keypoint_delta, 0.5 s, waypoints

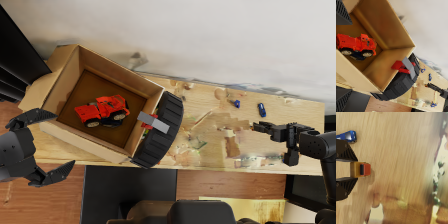R 714 950 19, -4 97 25, -99 0 -14, 30. L -73 625 -22, 60 77 23, 36 0 -93, 108. Camera 1019, 28 96 7, 96 -28 0

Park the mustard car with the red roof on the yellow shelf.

R500460504471500498529500506 L501501499498499505501499497
